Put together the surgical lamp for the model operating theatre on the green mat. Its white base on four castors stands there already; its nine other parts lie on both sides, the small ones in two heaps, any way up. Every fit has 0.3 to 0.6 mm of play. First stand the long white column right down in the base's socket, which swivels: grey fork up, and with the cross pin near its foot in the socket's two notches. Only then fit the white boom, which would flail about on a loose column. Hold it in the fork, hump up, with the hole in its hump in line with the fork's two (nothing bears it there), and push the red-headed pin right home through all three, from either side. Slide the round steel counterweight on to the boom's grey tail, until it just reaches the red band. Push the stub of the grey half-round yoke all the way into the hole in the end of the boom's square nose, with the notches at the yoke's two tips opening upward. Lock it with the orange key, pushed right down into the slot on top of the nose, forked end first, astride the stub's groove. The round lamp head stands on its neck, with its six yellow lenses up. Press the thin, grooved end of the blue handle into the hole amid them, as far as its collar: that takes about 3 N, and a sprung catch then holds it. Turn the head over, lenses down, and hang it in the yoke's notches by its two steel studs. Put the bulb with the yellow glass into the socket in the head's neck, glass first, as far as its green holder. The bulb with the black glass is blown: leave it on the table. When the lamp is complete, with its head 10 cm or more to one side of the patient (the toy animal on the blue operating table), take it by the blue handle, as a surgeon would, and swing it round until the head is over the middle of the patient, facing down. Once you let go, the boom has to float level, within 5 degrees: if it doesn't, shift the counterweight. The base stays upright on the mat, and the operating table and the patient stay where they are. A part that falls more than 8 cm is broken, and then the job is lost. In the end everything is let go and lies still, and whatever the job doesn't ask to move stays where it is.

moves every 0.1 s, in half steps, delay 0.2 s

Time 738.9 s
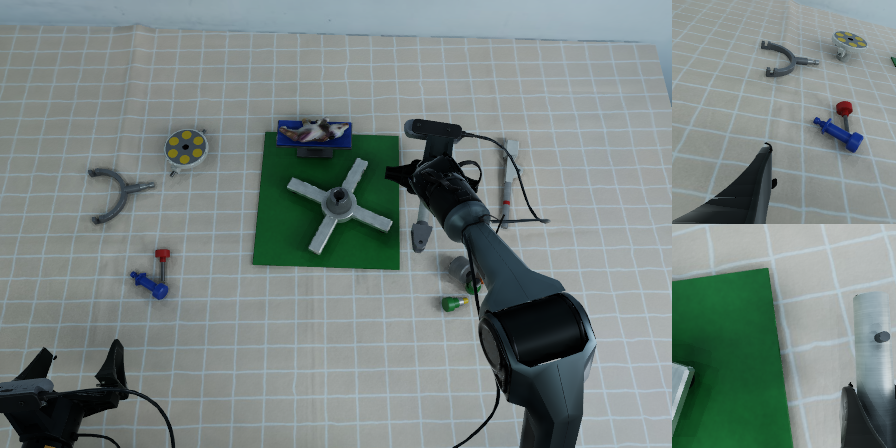C566 R541721368510587548599498484018 L417702293500539592598482507100

R486484507496436450490
R486484509495434446490
R486484509495434444490
R486484509495434442490
R484486507493434440490
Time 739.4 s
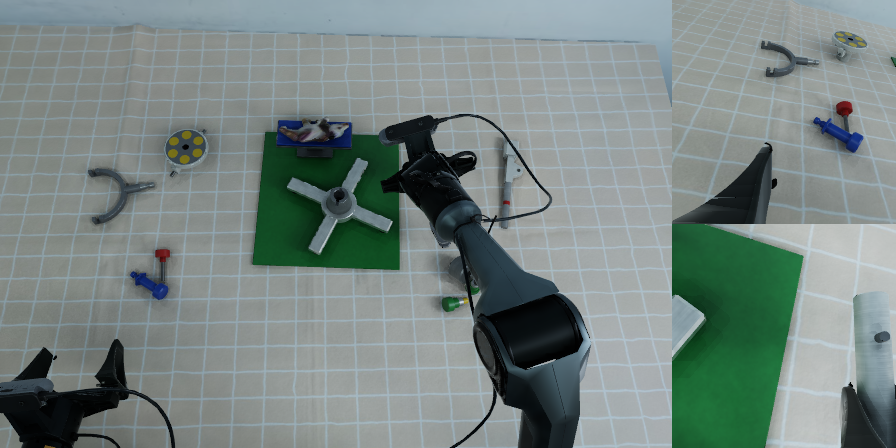C566 R539717369516585550592469524018 L417702293500539592598482507100

R484486507493434440490
R480484505491434438490
R478484505491436438490
R476482503491436438490
R474482501491438438490
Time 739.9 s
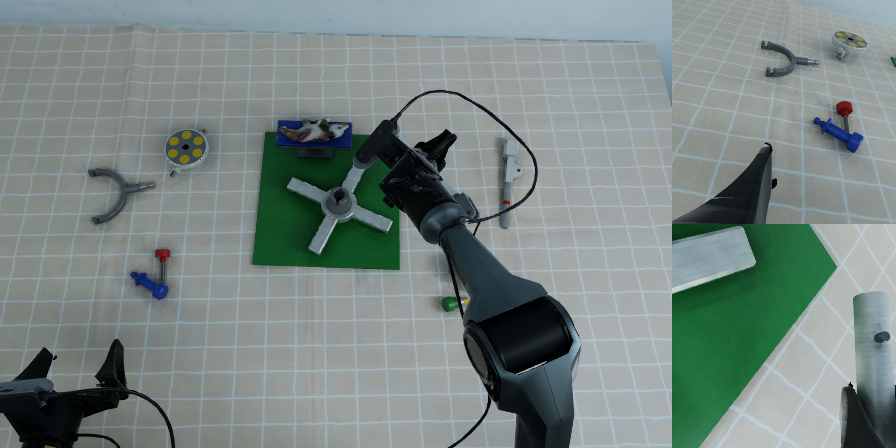C566 R536712371523580556554442561018 L417702293500539592598482507100

R470482499491438436490
R466480498491438436490
R462476496491438436490
R460476494491440436490
R455472490491440436490
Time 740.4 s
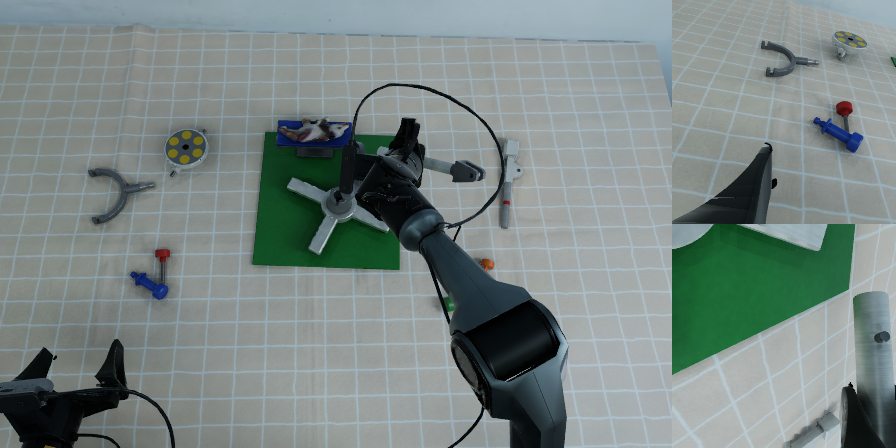C566 R530708370528574562497436577018 L417702293500539592598482507100

R453470486491440436490
R447468481493440436490
R443464479495442436490
R439462473495442434490
R438466467495442434490
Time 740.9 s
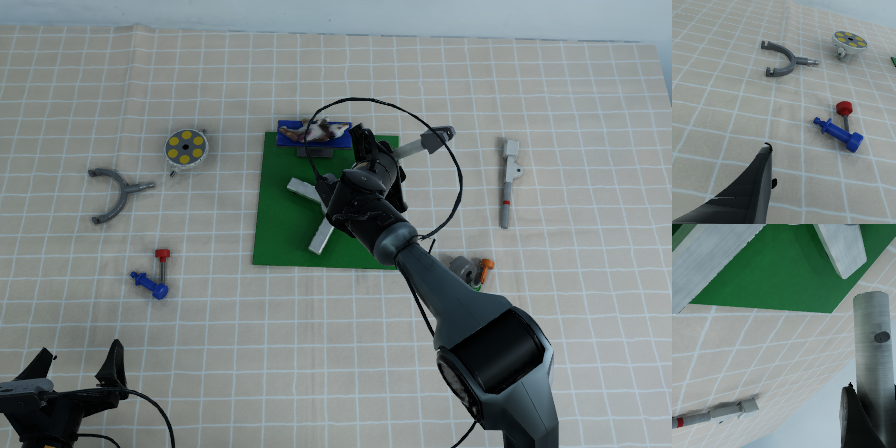C566 R518702367528565570437457565018 L417702293500539592598482507100

R438466463497442434490
R436466461497444434490
R444484469499452440490
R451502476499458448490
R473522489500474466490
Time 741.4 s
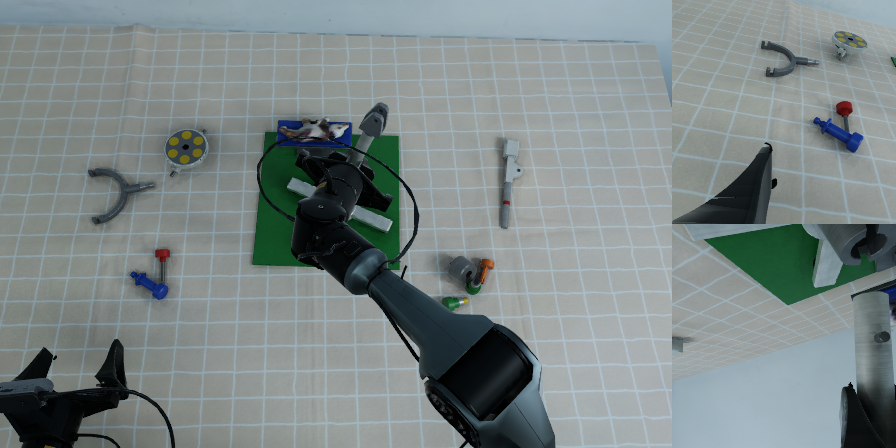C566 R506696361523558578408488537018 L417702293500539592598482507100

R488534501501486478490
R494530504501494488490
R494524502500496494490
R496518500
R496514500
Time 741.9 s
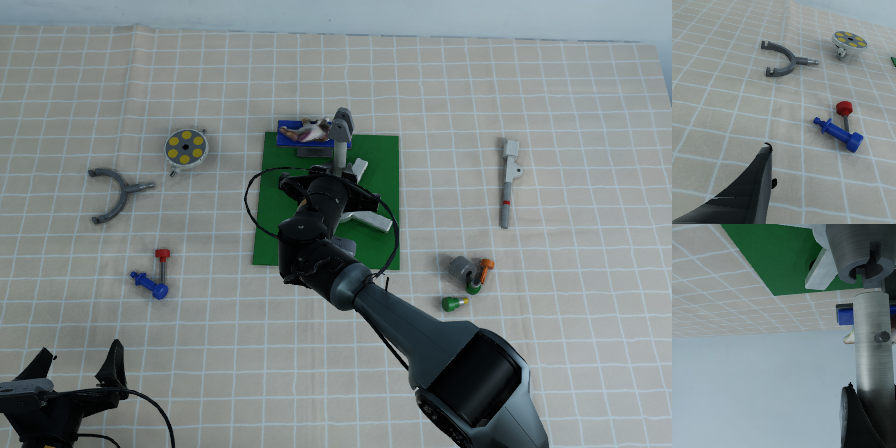C566 R504698360523555581404501526018 L417702293500539592598482507100

R496512500
R496510500
R496510500
R498508500
R498506500
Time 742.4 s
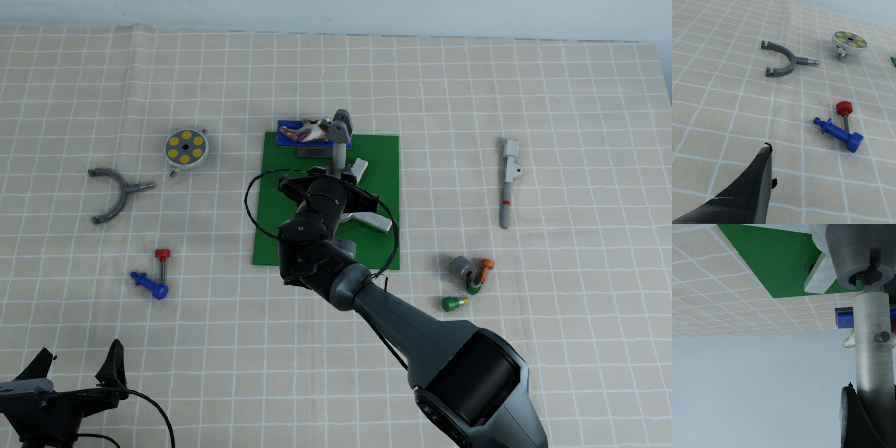C566 R503699360522555581403502526018 L417702293500539592598482507100

hold
hold
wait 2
R498502498502498500490
R498506498504498500490
R500508498
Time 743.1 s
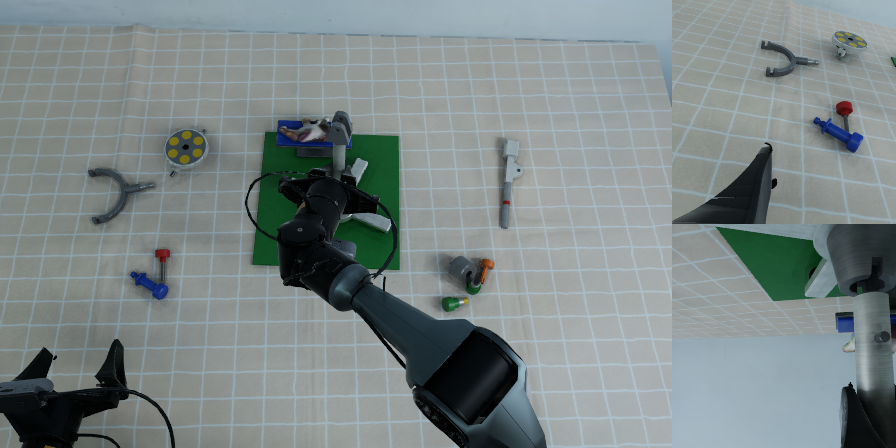C566 R503700360523554581403502526018 L417702293500539592598482507100

R502508500
R502508502
R500506502
R500506504
R502506504
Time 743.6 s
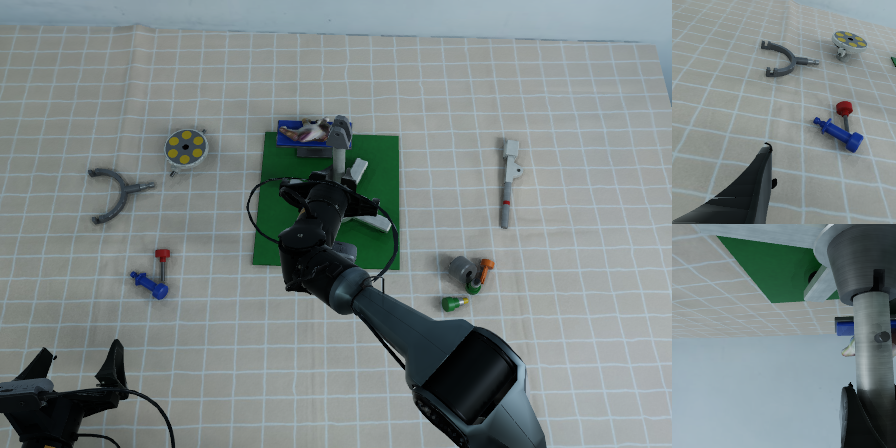C566 R503702360522553582403502524018 L417702293500539592598482507100

R502506506
R500506506
R500506506
R498506504
R498506504
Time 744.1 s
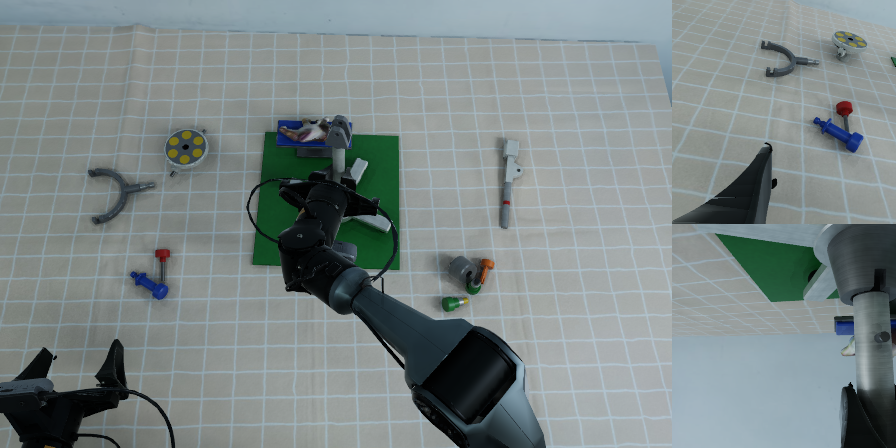C566 R503702360522553582403502524018 L417702293500539592598482507100

R498506504
R498506504
R500506504
R500506502
R502504502
R502504502
R502504502
R502504502
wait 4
R500502500
R502502498
R500502496
R500502494
R500502494
R500502494
R500502494
R500502494
R500502496
R500502496
R500502496
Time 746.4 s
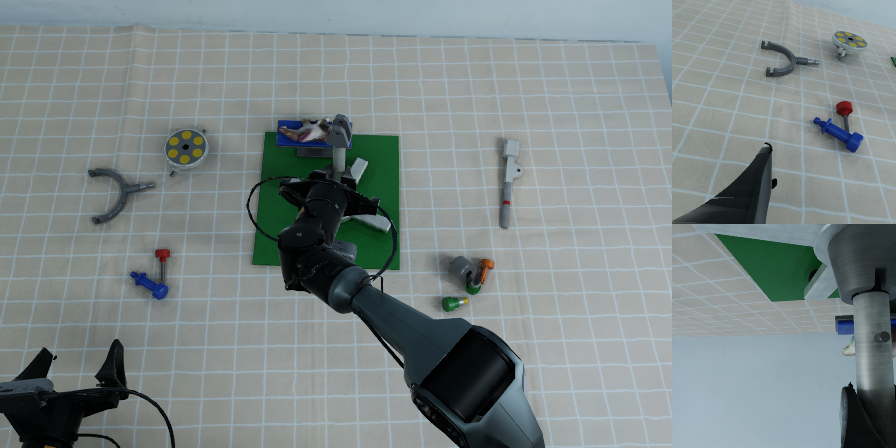C566 R503702360522553582403502525018 L417702293500539592598482507100

R500502496
hold
R498494498
R498492498
R500494498
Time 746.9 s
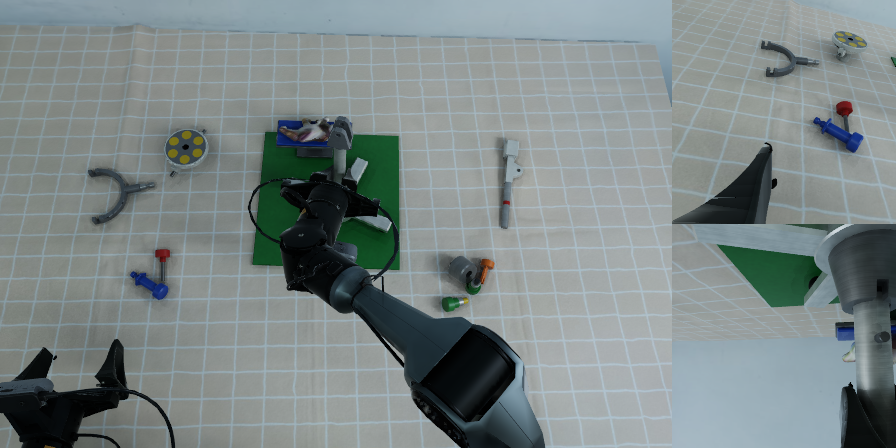C566 R504703360522553582403501525018 L417702293500539592598482507100

R500494498
R500498496506500500490
R500502494512500499490
R500508494514500499490
R500510496514500499490
R498514498510500500490
R498514500506500500490
R498512500
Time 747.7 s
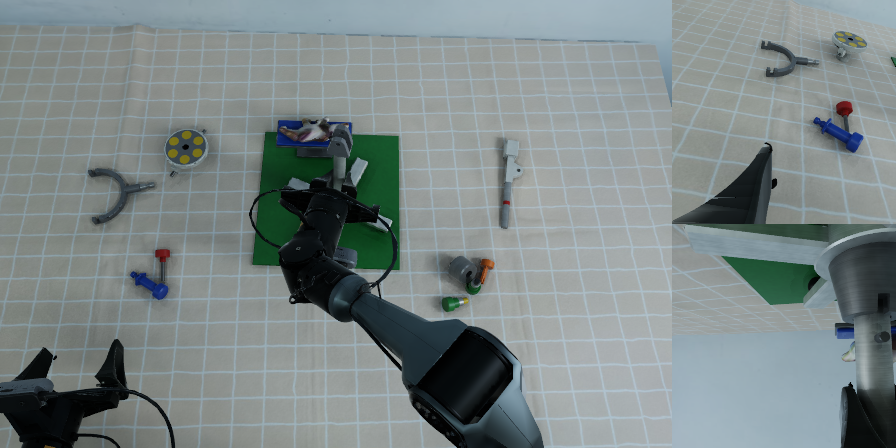C566 R504706359521548585403500524018 L417702293500539592598482507100

R498510500
R498510500
R500506500
R498506500
R498508502
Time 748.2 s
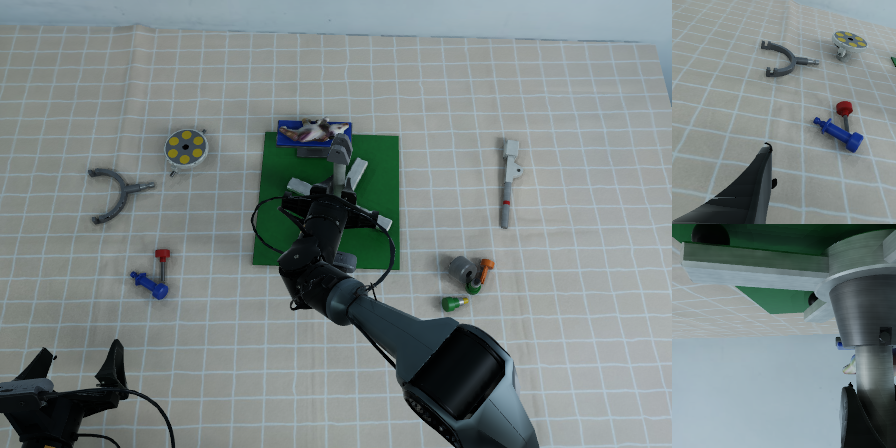C566 R503709359522547586403500524018 L417702293500539592598482507100

R498508500
R498506500
R500506502
R498506502
R498506502
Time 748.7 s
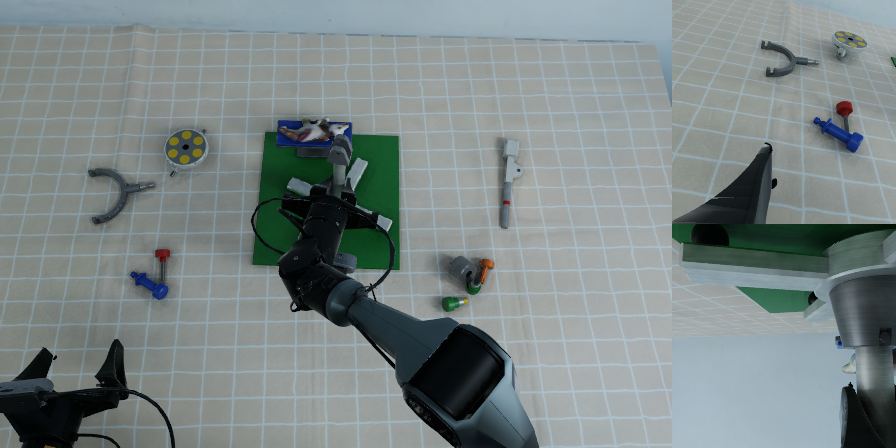C566 R504709359522546586403500525018 L417702293500539592598482507100

R498506502
R500506502
R500506502
R500506500
R498506500
R498504500
R498504500
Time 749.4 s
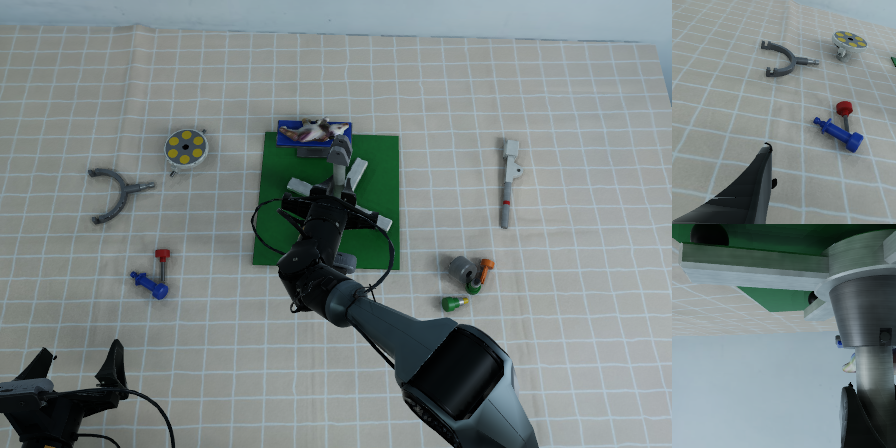C566 R503709359522546586403500525018 L417702293500539592598482507100

R498504500
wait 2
R502502500500494500490
R502502502500486500490
R500502502500474500490
R500502502498466500490
R500502502498474500490
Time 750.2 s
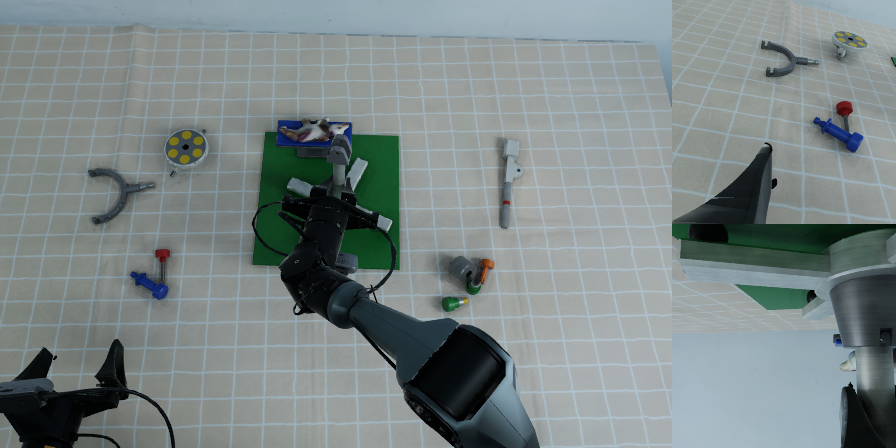C566 R503709359515545588401500516018 L417702293500539592598482507100

R502502502498486500490
R502500500
hold
hold
hold
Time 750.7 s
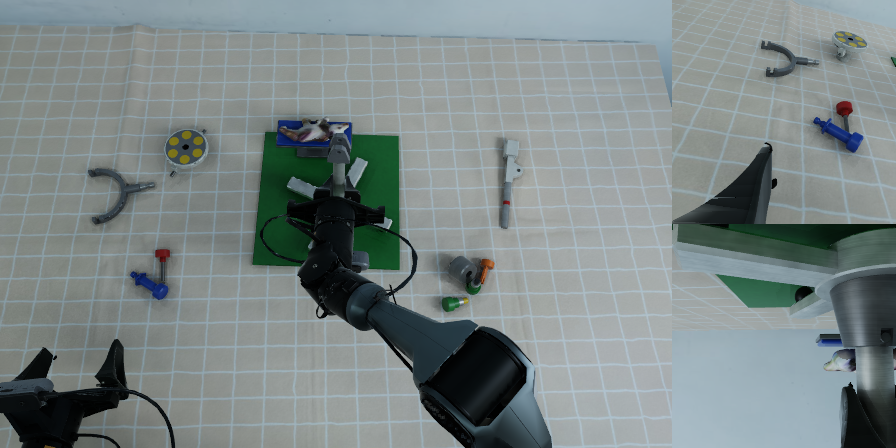C566 R503709360508545589400500509018 L417702293500539592598482507100

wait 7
R504502500498498500516
R504502500498498500516
R501492478498498500513 L502490504490502500460
R504468458 L504480506478502501460
R504440454506510500500 L509468516466504502460
R500422456510518502500 L513464523458508500478
R503422474508530502500 L516468535454508500490
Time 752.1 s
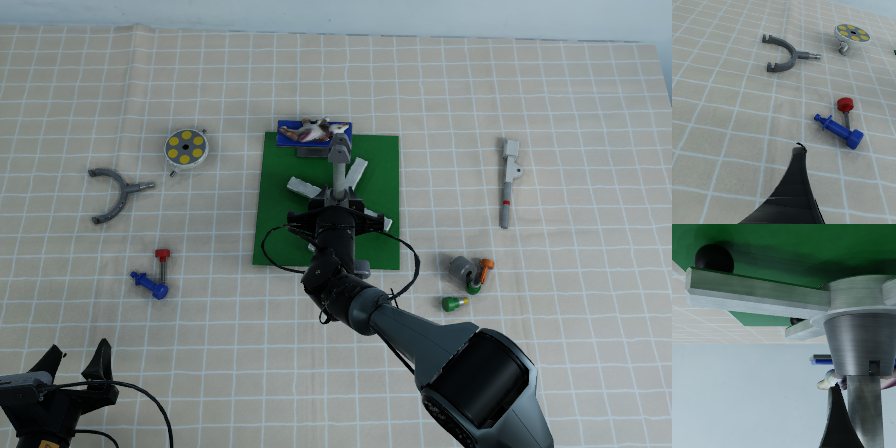C566 R501710354506549587400500507032 L417699294501550586598484509050

R506426490506538500500 L518474543454510498500
R504436492500542500500 L521484553452512498500
R503456486494544498500 L523490561452512498500
R505474484492532496500 L521502569452512496500
R509482486494518496500 L520510573454512496500
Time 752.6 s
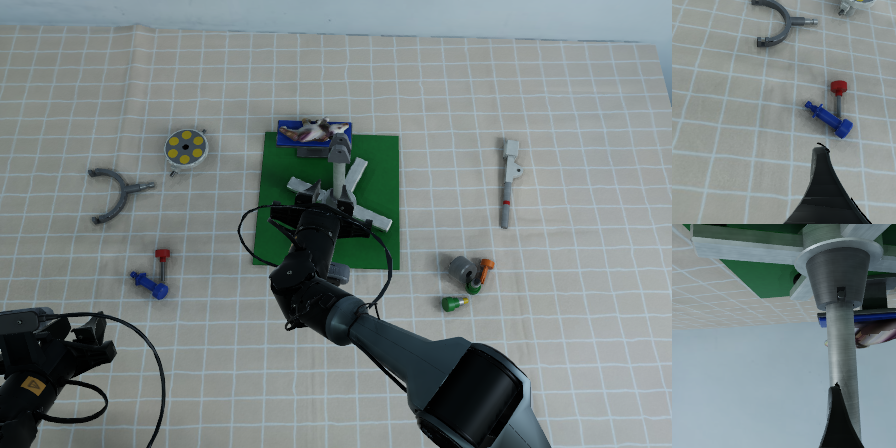C566 R499700352525548584404498529032 L420694304506576565599486508044

R511484489498508496500 L524522573454512496500
R510484494 L524530573456512494500
R508482496 L517526551468508496500
R508482496 L518536547468510496500
R506484496 L521540551468510494500
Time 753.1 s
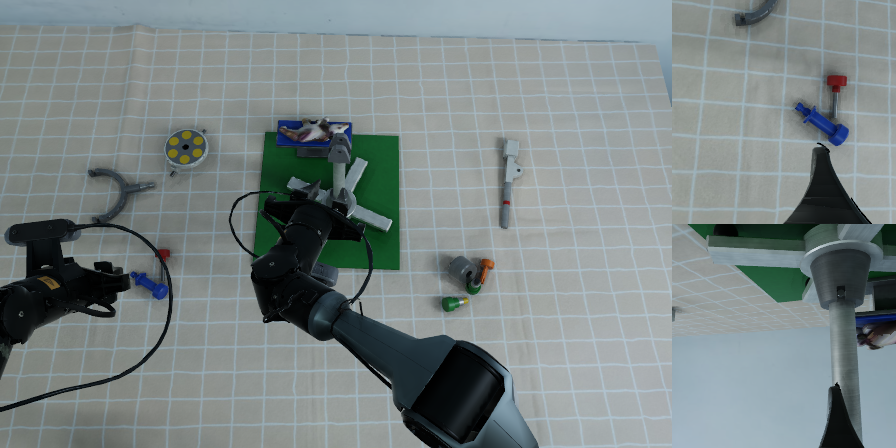C566 R500700351529549582406500533032 L423699318511591541599486505044

R504488496 L518538547470510495500
R502490498 L520546545470510493500
R500492498 L520552545470510493500
R500494500 L522556543470510493500
R500496500 L517538525480508495500
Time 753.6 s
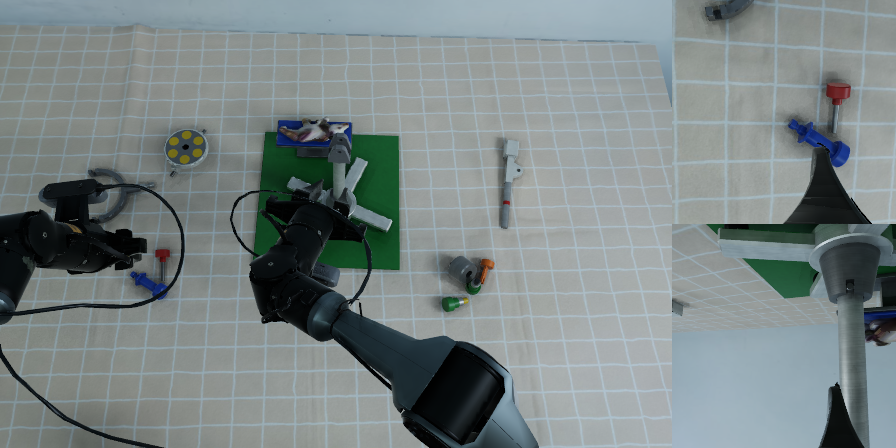C566 R500698351530549582406501534032 L426707329515597521599484503044

L515532517484508495500
L515530513486506495500
L515532513484506495500
L514530509486506495500
L512524507488506495500
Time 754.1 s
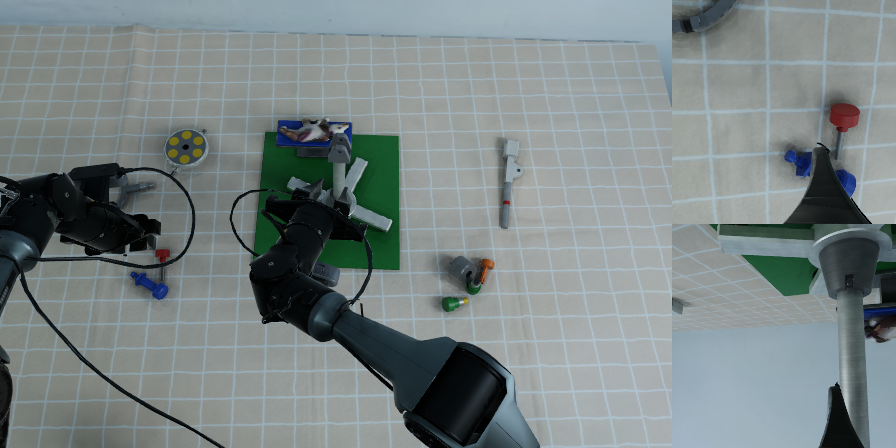C566 R500698350530549582406500534032 L427716335518598508598482502044

L512518505490504494500
L512514505490504496500
L510514504492504496500
L510514504492504496500
L510514502492504496500
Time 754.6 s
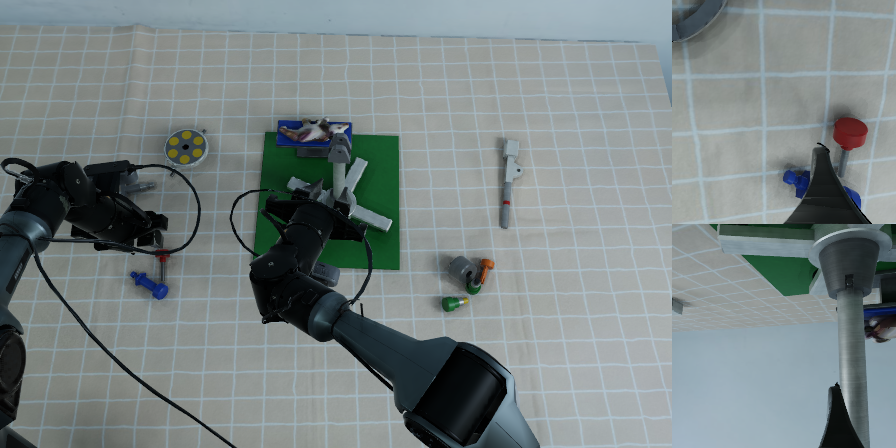C566 R500698350530549582406500534032 L428720337519598503598481502044

L510508500494504496500
L510502498496502496500
L508498496
L508498496
L508498496
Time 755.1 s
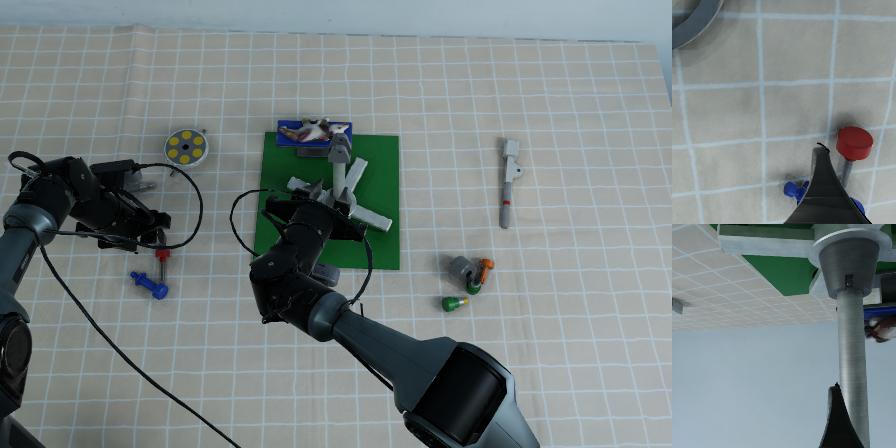C566 R500698350530549582406500534032 L428722337520598501598480501044

L508498496
L506500496
L504500498
hold
hold
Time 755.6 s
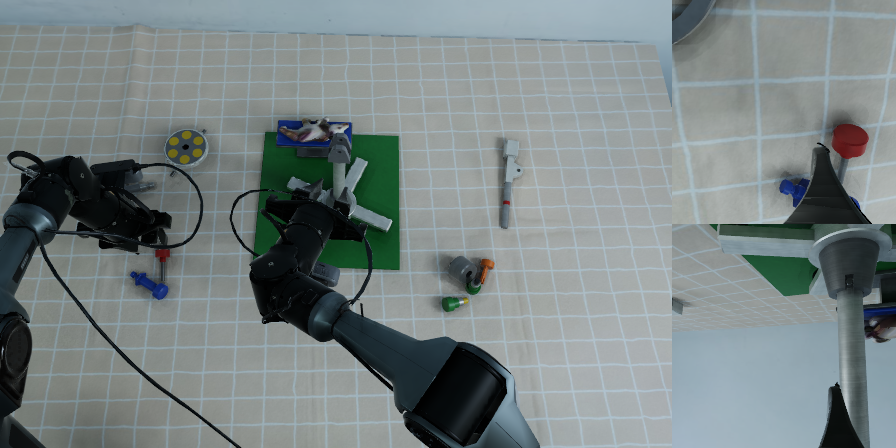C566 R500698350530549582406500534032 L429721337521598499598479501044

hold
R505508516
R509512528
R510516534
R509518530
R507520526
R503518524
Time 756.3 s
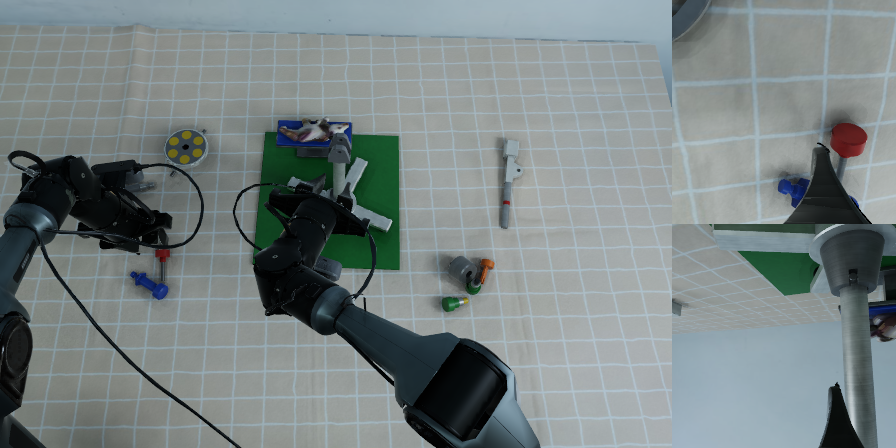C566 R502699354530549582406499535032 L429721337521598499598479501044

R503518524
R501514520
R503514520
R503516520
R503516522
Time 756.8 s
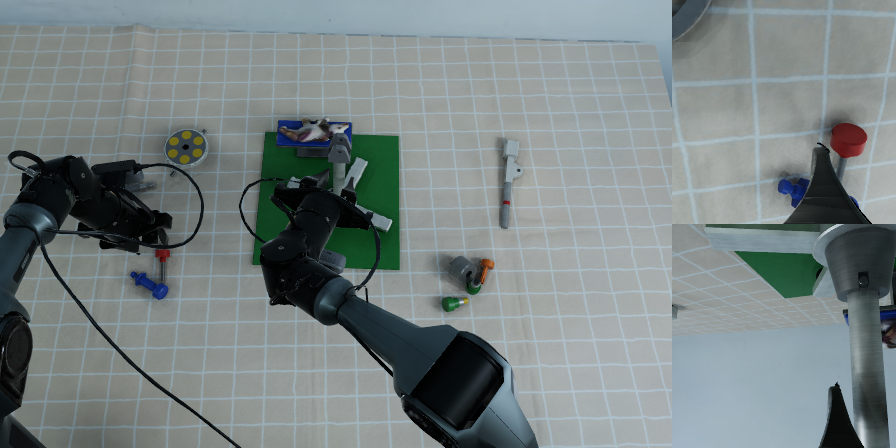C566 R503701357530549582406499535032 L429721337521598499598479501044

R501514518
R501512512
R498510508
R498510508
R500510508
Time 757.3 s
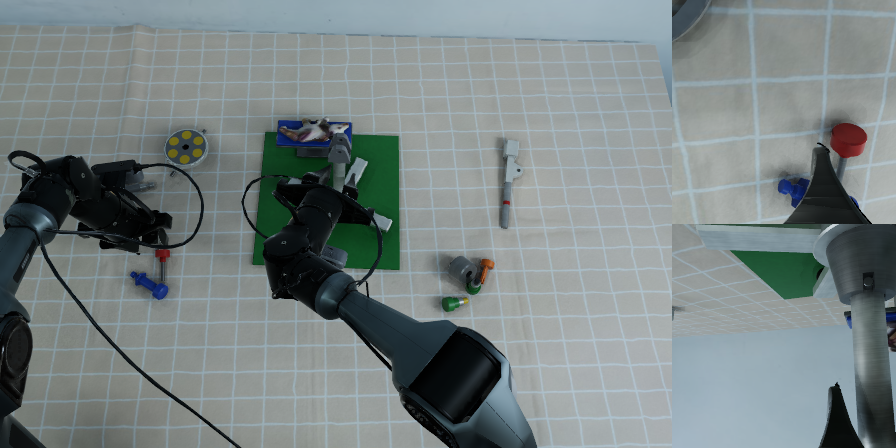C566 R503701358530549582406499535032 L429721337521598499598479501044

R500510508500500498495
R500506506500500498495
R500504504500500500492
R500500502502500500492
R500500500502500500492
R500500500500500500492
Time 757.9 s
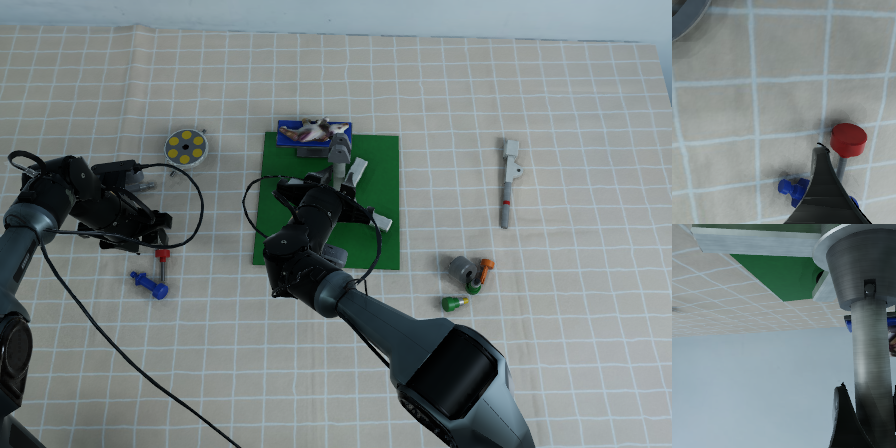C566 R503702359530548582406500535021 L429721337521598499598479501044

R500502498500500500492
R498502498500500500492
R498502498500500502495
R500502498500500500495
R500502498500500500506
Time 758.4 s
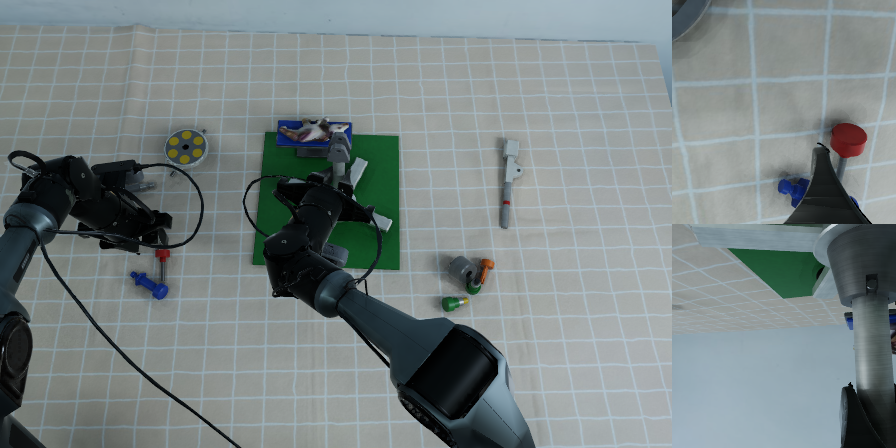C566 R504702359530548582406500535018 L429721337521598499598479501044

hold
R498502498500496500500
R500500498500492500500
R498500498500486500500
R498500500498482500500
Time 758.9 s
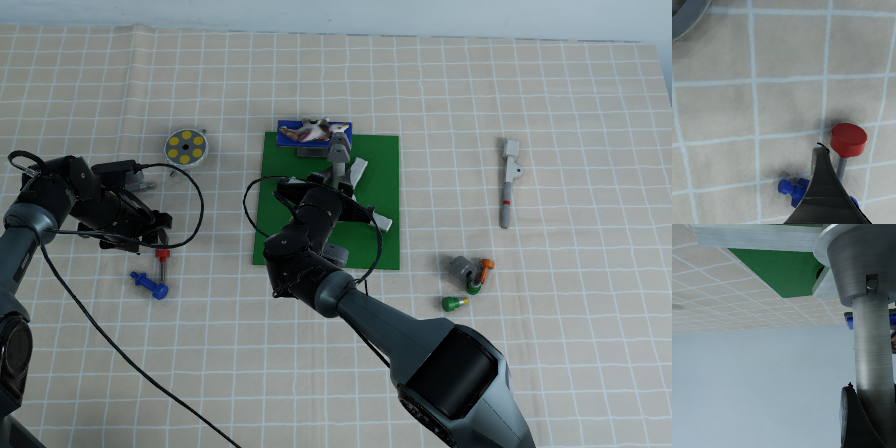C566 R504702359529548583406500533018 L429721337521598499598479501044

R500502500498486500500
R498502500498492500500
R498500498
R500500498
hold
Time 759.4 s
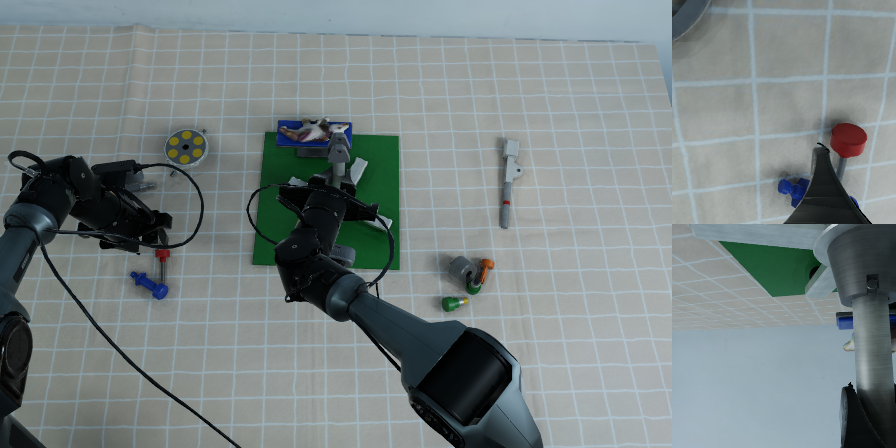C566 R503702359523548585404500526018 L429721337521598499598479501044

R500502498498498500519 L498500500
R500502498498498500519 L496500500
R495488478500500500511 L504522500
R492472458 L512542499
R517464437495508514500 L514548499
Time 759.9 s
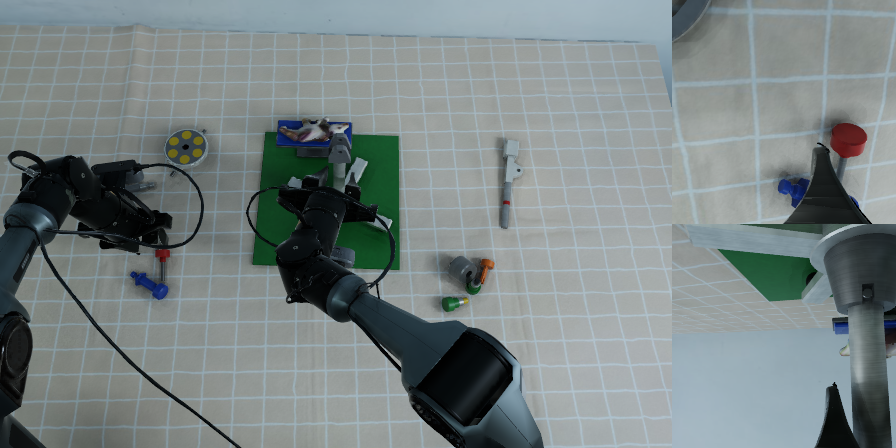C566 R503703359522549584403500525035 L429722337521598499598479501044

R542460422489516531500 L512544499
R576474424484528551500 L508534502
R595492433479536565500 L506530502
R594518451478542573500 L504520500
R582532464478546575500 L502514500
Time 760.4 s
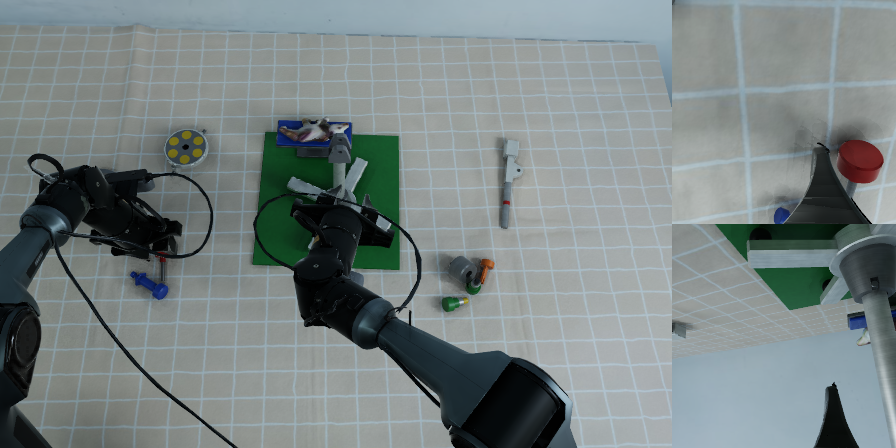C566 R514697344518562577411478539035 L432730336521598498598479501044

R565540475482548575500 L500508500
R553542483484550573500 L500506500
R546538494486554573500 L500506500
R542534500488556573500 L500504500
R541528510491558571500 L500504498
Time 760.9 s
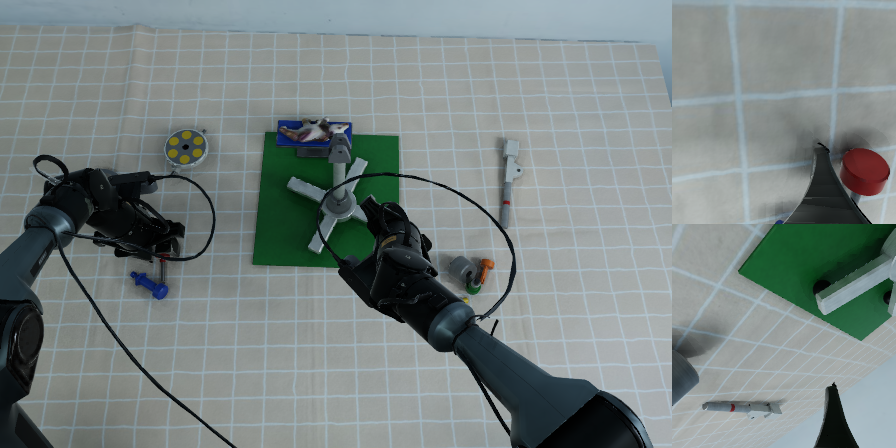C566 R527705339510577563444452567035 L432730337521598498598479501044

R539526516495560570500
R541520524497562568500
R544516530499564568500
R550510536503566566500
R556512539505566564500
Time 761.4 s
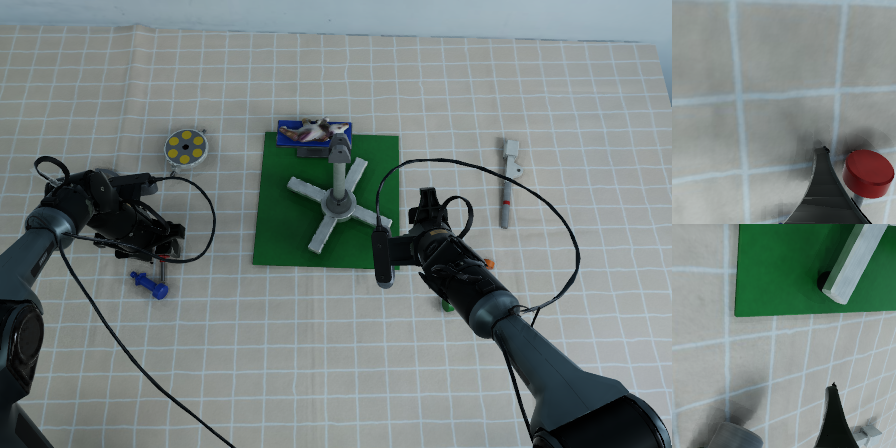C566 R537710342498581559502441581035 L432731336521598498598479501044

R560514541507566562500
R560516543507566562500
R560516541509568562500
R562518541509570560500
R566520539511570560500
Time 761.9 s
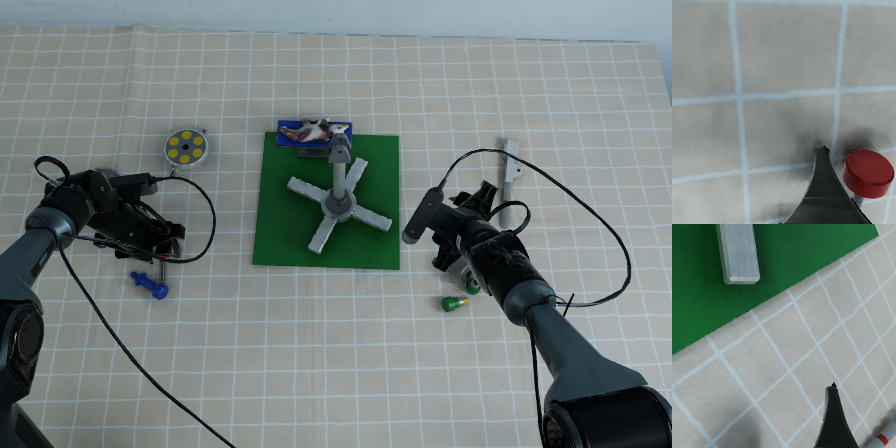C566 R550713350494576565565453560035 L432731336521598498598479501044

R568522539513570557500
R572526535515572555500
R576530530515574553500
R579532524514572549500
R581532518514570543500
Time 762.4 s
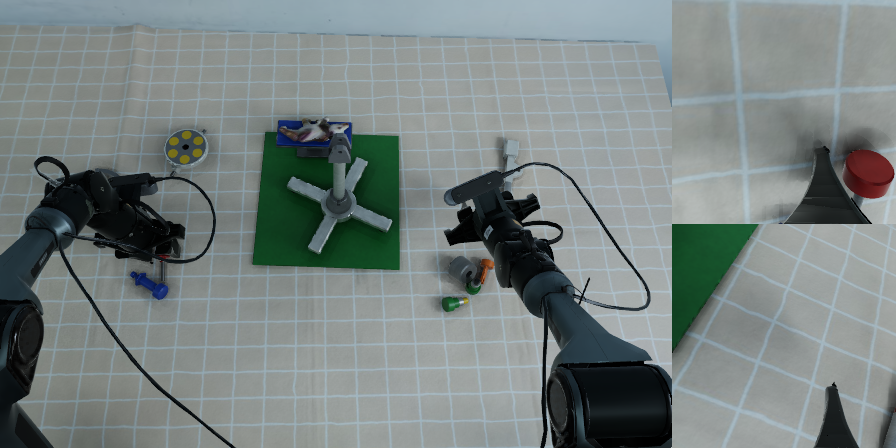C566 R562718356500570572596480520035 L432731336521598499598479501044

R567526511514554531500
R552520505511542523500
R532512504507526514500
R516506503502514508500
R508504504502506504500
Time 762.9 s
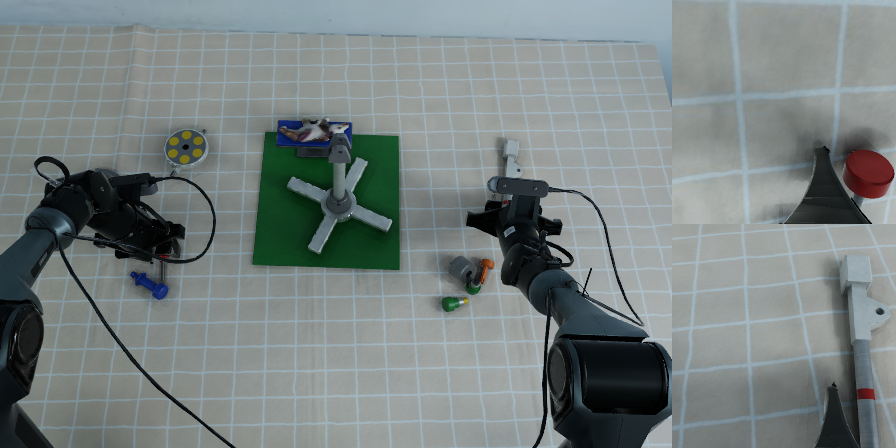C566 R574723358512565575599499485035 L432731336521598499598479501044

R506502504
R506502504
R504502504
R504502502
hold
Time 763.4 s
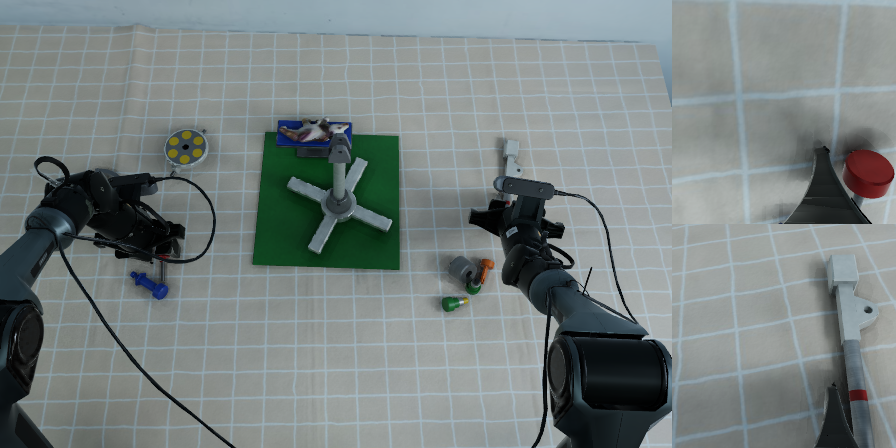C566 R575724358513565575598501482035 L432731336521598499598479501044

hold
hold
hold
hold
L498500500500500502460
